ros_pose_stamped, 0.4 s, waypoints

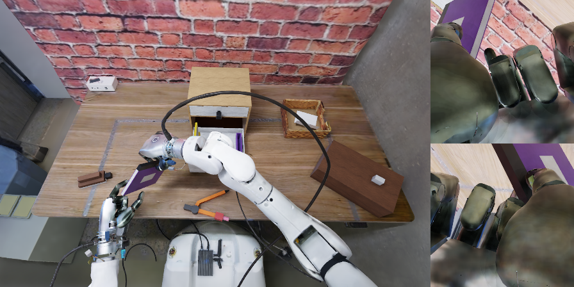R 448 207 203, -20 42 -89, -69 -70 -17, 9, tips 44 -150 235, 44 -168 235, 32 -140 150, 53 -143 143, 67 -149 120. L 386 270 139, 74 -68 -4, 68 73 10, 37, tips -8 142 239, -8 190 237, 4 149 142, 22 154 133, 41 162 118. Camera 148 3 833, 52 0 -85, 1 -100 0
right_pose: {position: {x: 0.4478, y: 0.2070, z: 0.2032}, orientation: {x: -0.905, y: 0.352, z: 0.176, w: 0.162}}
right_gripper: {position: 0.0094}
right_thumb: {thumb_x: 0.0440, thumb_y: -0.1505, thumb_z: 0.2350}
right_index: {index_x: 0.0443, index_y: -0.1677, index_z: 0.2350}
right_middle: {middle_x: 0.0316, middle_y: -0.1400, middle_z: 0.1497}
right_ring: {ring_x: 0.0532, ring_y: -0.1435, ring_z: 0.1426}
right_little: {little_x: 0.0670, little_y: -0.1491, little_z: 0.1197}
left_pose: {position: {x: 0.3863, y: 0.2701, z: 0.1386}, orientation: {x: 0.293, y: 0.657, z: -0.221, w: 0.658}}
left_gripper: {position: 0.0374}
left_thumb: {thumb_x: -0.0084, thumb_y: 0.1424, thumb_z: 0.2392}
left_index: {index_x: -0.0075, index_y: 0.1904, index_z: 0.2373}
left_middle: {middle_x: 0.0040, middle_y: 0.1494, middle_z: 0.1422}
left_ring: {ring_x: 0.0221, ring_y: 0.1536, ring_z: 0.1326}
left_little: {little_x: 0.0410, little_y: 0.1617, little_z: 0.1177}

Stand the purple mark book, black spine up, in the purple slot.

right_pose: {position: {x: 0.5184, y: 0.1051, z: 0.2786}, orientation: {x: -0.918, y: 0.347, z: -0.013, w: 0.193}}
right_gripper: {position: 0.0000}
right_thumb: {thumb_x: 0.0441, thumb_y: -0.1503, thumb_z: 0.2350}
left_pose: {position: {x: 0.3626, y: 0.2964, z: 0.1240}, orientation: {x: 0.293, y: 0.662, z: -0.219, w: 0.654}}
left_gripper: {position: 0.0404}
left_thumb: {thumb_x: -0.0083, thumb_y: 0.1426, thumb_z: 0.2391}
left_index: {index_x: -0.0074, index_y: 0.1900, index_z: 0.2372}
